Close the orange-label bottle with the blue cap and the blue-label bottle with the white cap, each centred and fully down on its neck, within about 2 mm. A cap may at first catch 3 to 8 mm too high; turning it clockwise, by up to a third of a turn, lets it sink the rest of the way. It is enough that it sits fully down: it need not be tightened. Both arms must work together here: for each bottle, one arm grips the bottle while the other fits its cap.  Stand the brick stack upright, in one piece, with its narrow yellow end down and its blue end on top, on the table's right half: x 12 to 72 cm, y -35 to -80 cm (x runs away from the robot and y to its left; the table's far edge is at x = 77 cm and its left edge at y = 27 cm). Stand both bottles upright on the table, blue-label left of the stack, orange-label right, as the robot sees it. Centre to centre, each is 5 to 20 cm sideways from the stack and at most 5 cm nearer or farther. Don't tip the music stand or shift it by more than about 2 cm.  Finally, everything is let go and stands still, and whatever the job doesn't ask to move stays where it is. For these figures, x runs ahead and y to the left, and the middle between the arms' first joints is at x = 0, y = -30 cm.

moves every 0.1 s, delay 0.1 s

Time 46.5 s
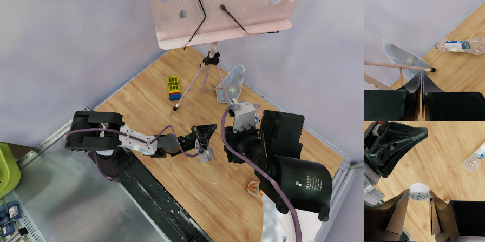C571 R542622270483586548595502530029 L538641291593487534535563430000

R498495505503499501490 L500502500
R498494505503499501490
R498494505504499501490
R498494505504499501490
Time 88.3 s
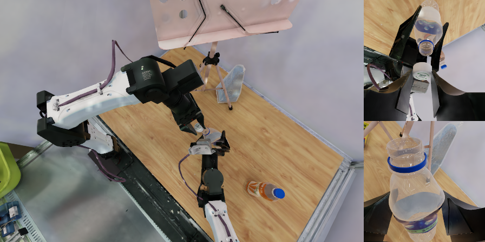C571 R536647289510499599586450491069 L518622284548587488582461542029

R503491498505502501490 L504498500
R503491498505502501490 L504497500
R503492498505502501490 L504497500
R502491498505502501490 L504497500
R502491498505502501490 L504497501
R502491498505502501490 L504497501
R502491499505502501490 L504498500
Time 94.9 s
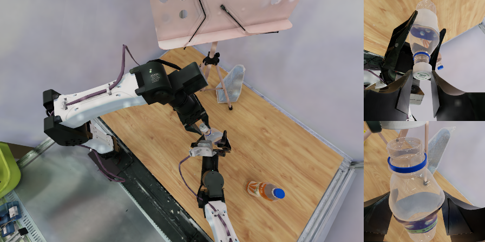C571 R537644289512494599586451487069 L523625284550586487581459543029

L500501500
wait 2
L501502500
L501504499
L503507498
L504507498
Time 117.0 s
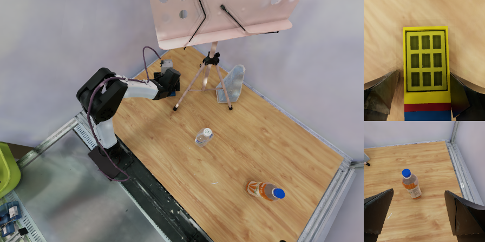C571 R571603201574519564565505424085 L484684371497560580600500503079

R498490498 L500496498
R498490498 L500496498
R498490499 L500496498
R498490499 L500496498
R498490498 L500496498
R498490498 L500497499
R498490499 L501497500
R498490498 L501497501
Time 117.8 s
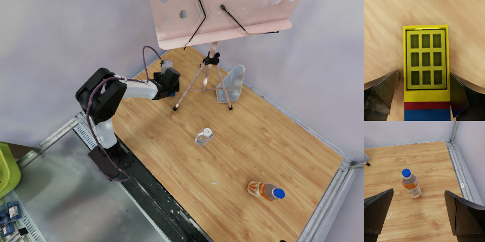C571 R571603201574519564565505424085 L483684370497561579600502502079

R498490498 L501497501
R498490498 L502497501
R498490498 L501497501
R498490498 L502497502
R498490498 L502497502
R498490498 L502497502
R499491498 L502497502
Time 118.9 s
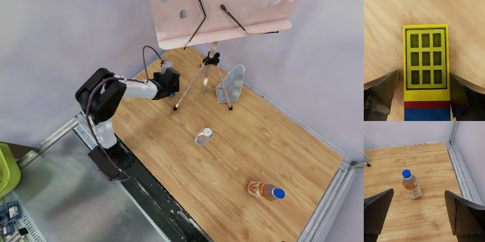C571 R570602201575519564564505424085 L483684370497562579600502502079

R498494500 L502497502
R498494500 L501497502
R499494500 L501497502500500499460
R499494500 L501497502501500500460
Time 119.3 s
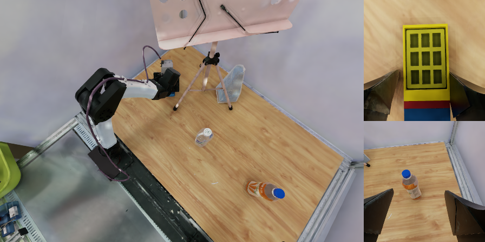C571 R571602201575519564564505423085 L483684370498562579600502502074

R499494500 L501498502501500500460
R499493500 L501498503501500500460
R499494500 L501498503501500500460
R499494499 L501497503501500500460
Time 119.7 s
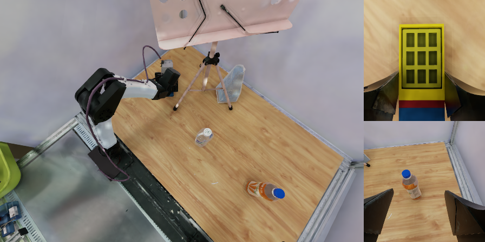C571 R571602201575519564564505423085 L483684370498562578600502501064

R499494499 L500486500
R498494500 L499474498501501500490
R498494500 L494459487500506502490
R498494500 L492447478500511504490
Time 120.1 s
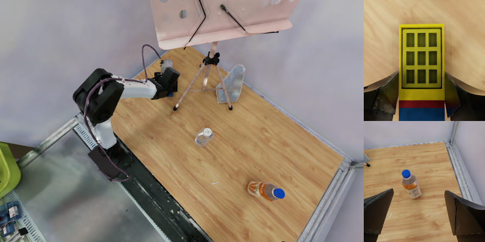C571 R571602201575519564564505424085 L482682368498563578600503500064

R499494499 L486447464499518507490
R499494499 L480457451497522510490
R499494499 L473472436494529515490
R498494500 L470480428494533518490
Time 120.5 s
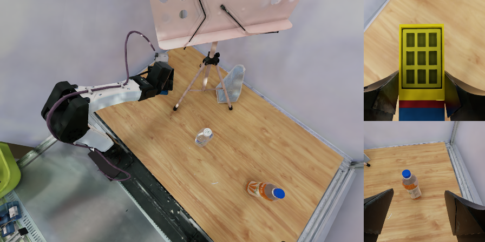C571 R570602201575519564564505424085 L479662359509561579599505485064

R498494500 L475484424495538521490
R498493500 L481486425496540521490
R499494499 L490492430497542523490
R499494499 L494499433498542524490
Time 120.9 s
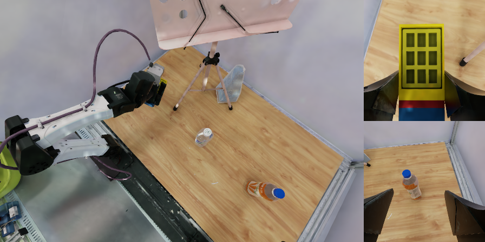C571 R570602201574519564565505424085 L472651337527563573586517453064

R499494499 L499505438499541525490
R499494499 L502507441500541524490
R499494499 L505507447502540523490
R499494499 L508505450504539522490
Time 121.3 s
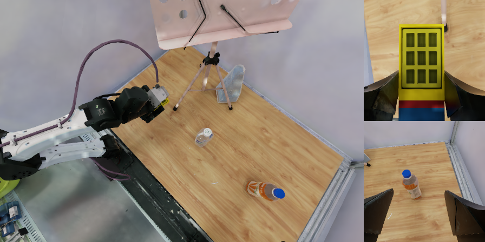C571 R570602201574519564565505424085 L472648317544568559554532422064

R498494500 L512502454506539520490
R499494499 L516498456508538519490
R499494499 L520494459509538516490
R499494498 L524489460511537514490
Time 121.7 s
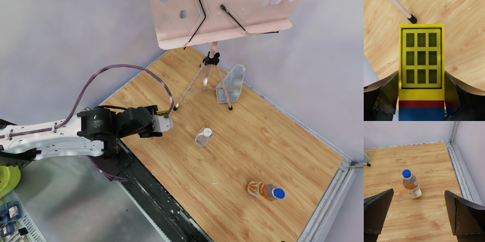C571 R570602201574519564565505424085 L475650300551576541510542410064

R499494498 L528489461513537513490
R499494499 L530490460514536513490
R499494499 L533491460517535513490
R499493499 L536490461518534512490
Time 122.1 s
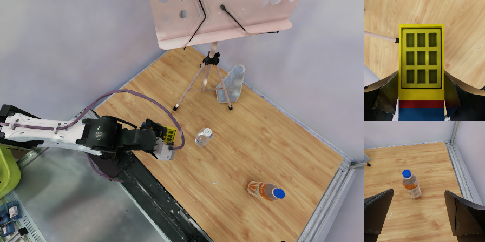C571 R570602201574519564565505424085 L481649285554580526468549419064

R499493499 L541491462520534512490
R498493500 L544491463522533511490
R498493500 L549492464524533511490
R499494499 L552493465525533511490
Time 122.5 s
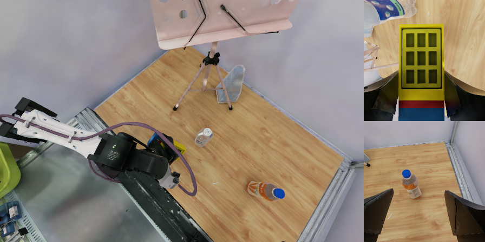C571 R570602201574519564564505424085 L491649271552583520435554446064

R500494499 L557494469527531511490
R499494499 L560495473528531512490
R499494500 L564497479530530513490
R499494499 L566499484531530515490
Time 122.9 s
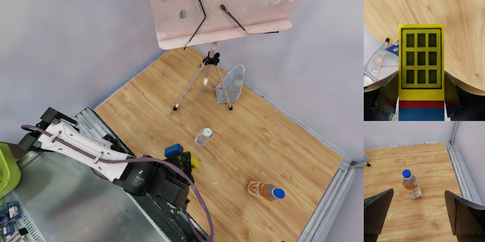C571 R570602201574519564565505424085 L507649259548585522416552483064

R499494499 L568501493532529516490
R499494500 L570503498533529518490
R499494500 L569508504533529520490
R499494499 L568512508533528522490
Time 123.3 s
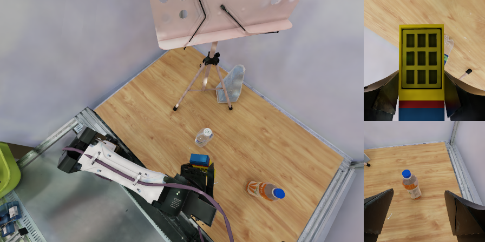C571 R570602201574519564564505424085 L527650253545584530411540521064

R499494500 L561519513531525522490
R499494500 L554524514529523522490
R499494500 L540529513524518519490
R498494500 L530532512520514516490
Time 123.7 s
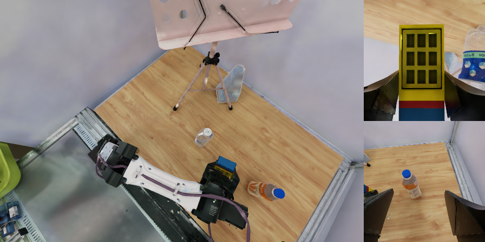C571 R570602201574519564564505424085 L547655252539583540415516550064

R498494500 L517529512514509511490
R498494500 L510525512511505508490
R499494499 L507516511507502504490
R499494499 L506511511506500502490
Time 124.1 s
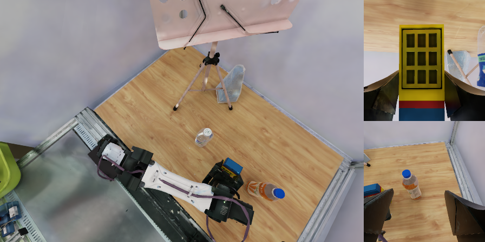C571 R570602201574519564564505424085 L551662253535583544420502560064

R499494499 L505512510505500501490
R499494499 L505512510505499501490
R499494499 L505512511505499501490
R499494499 L503512511505498501490
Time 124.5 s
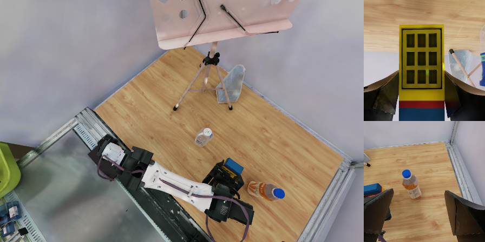C571 R570602201574519564564505424085 L552662253536582544421502561064

R498494500 L503512511505498501490
R499494500 L503512512505498502490
R499494500 L503512511505498502490
R499494499 L502512512505498502490
R498494500 L502512511505498502490
R498494500 L502512511505498502490
R499494500 L502512511505498502490
R499494499 L502512511505498502490
R499494499 L502512511505498502490
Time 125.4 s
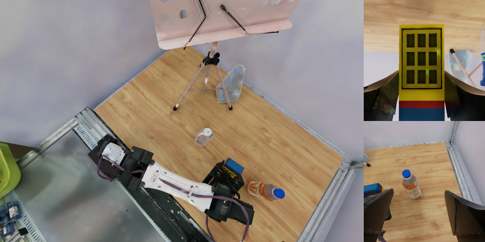C571 R570602201574519564564505424085 L552662253536582544421502561064

R499494499 L502512510505498502490
R499494499 L502509508504499501490
R499494500 L501504504
R498494500 L501498501
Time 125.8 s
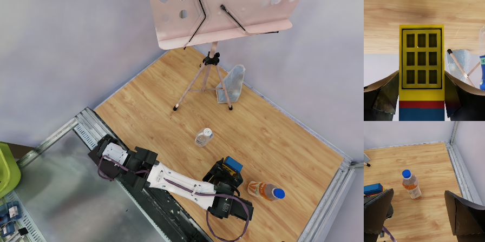C571 R570602201574519564564505424085 L553666256534581548420498560064

R498494500
R499494500
R499494499
R499494499
R499494499
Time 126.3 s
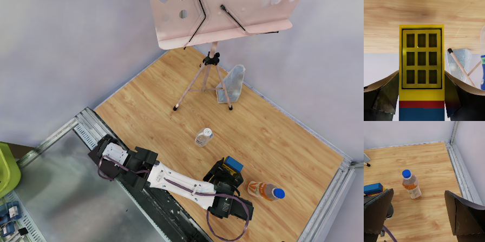C571 R570602201574519564564505424085 L553666256534581548420498560064

R499494500 L500498499
R498494500 L500497499
R498494500 L500497499
R499494499 L500497499
R499494499 L500500499
R499494499 L499504499
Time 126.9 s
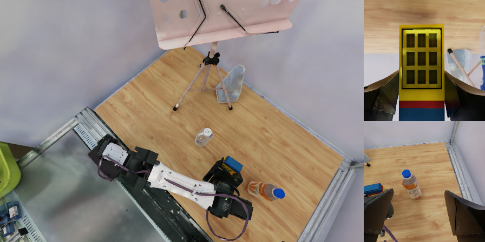C571 R570602201574519564564505424085 L553666256534580549420497560064

R499494500 L499508500
R499494499 L499511500
R499494500 L500509499499500499490
R498494500 L502507498
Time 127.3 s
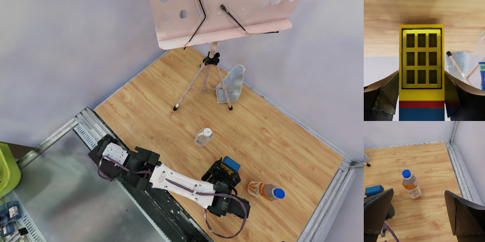C571 R570602201575519564564505424085 L552671256533581549420495560064

R498494500 L503503498
R498494500 L502503498
R499494499 L501503498
R499494499 L500502499
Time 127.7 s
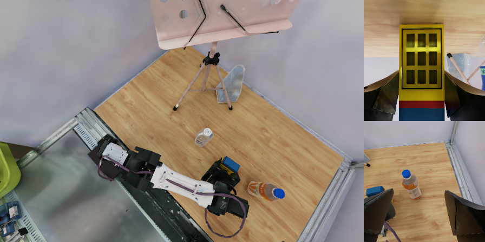C571 R570602201575519564564505424085 L552672256534580549420497560064

R499494499 L500501499500500500523
R498494500 L499501499500500501523
R498494500 L499501499500500501522
R498494500 L499501498
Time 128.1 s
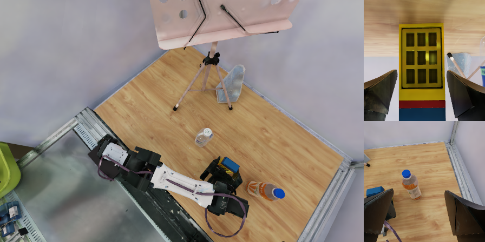C571 R570602201575519564564505424085 L552672256534580549420497560084

R498494500 L499502498
R499494499 L499502498
R499494499 L499502498
R499494499 L499502498
R498494500 L499502498
R498494500 L496494493
R498494500 L492486488
R498494500 L488474482
R498494500 L485463475
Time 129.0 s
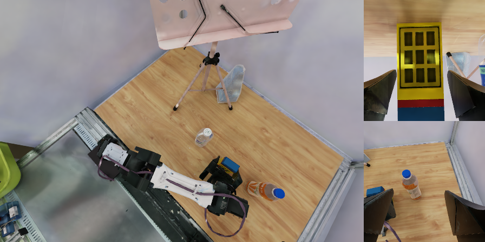C571 R570602201575519564564505424085 L552671256533580550420496560086

R499494500 L484458472
R499494499 L483459474
R499494499 L484466482
R499494500 L485471489
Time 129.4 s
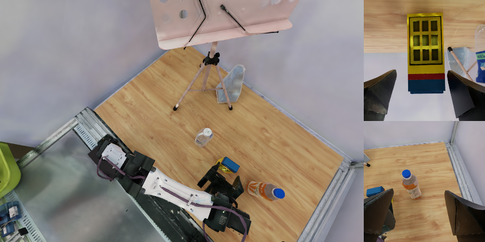C571 R570602201575519564564505424085 L549662249534580549421496561086

R498494500 L489479494
R498494500 L492484496
R498494500 L494487496
R499494500 L496488495
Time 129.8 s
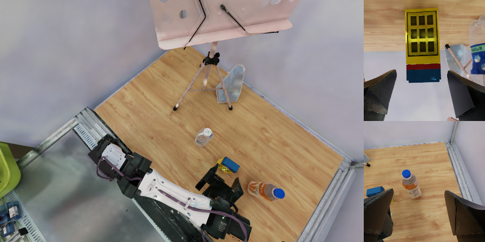C571 R570602201575519564564505424085 L547659248532580550420495560086

R499494500 L497488495499499497500
R499494500 L498488495498499497500
R498494500 L498488495498499497500
R498494500 L498488494
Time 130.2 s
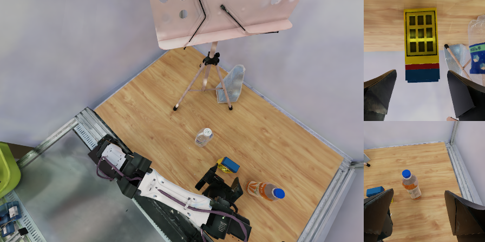C571 R570602201575519564564505424085 L546659248532580550420495560086

R499494500 L498488494
R499494499 L498488494
R498494500 L498488494
R498494500 L498488494
R498494500 L498490495
R499494499 L498491496
R499494499 L499491496
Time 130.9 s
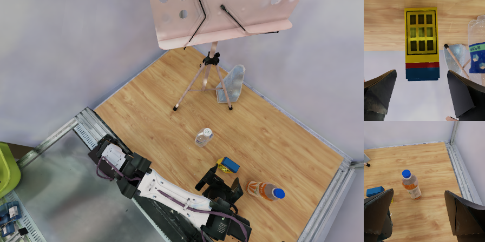C571 R570602201575519564564505424085 L546658247532580550420495559086

R499494499 L499491496
R498494500 L499491496
R498494500 L499491496
R498494500 L499491496
R498494500 L499491496
R498494500 L499491496
R499494500 L499492496
R499494499 L499493497
R499494500 L499495499
R498494500 L499495499
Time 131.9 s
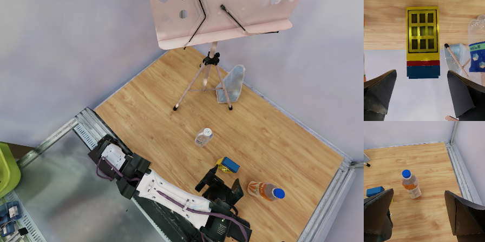C571 R570601201575519564564505424085 L546657247533580550420496559086

R498494500 L499495499
R498494500 L499495499
R498494500 L499495499
R498494500 L499495499
R499495500 L499495499
R500496500 L499495499
R500496499 L499495499
R500496499 L499495500
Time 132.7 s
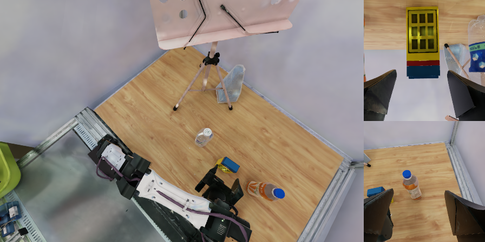C571 R570601201574518564565505424085 L546657247533580550419496559086

R500496500 L499495500
R499496500 L499495500
R499496500 L499495500
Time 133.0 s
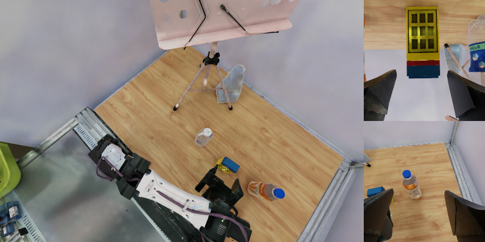C571 R570601201574518564565505424085 L546657247533580550419497559086

done
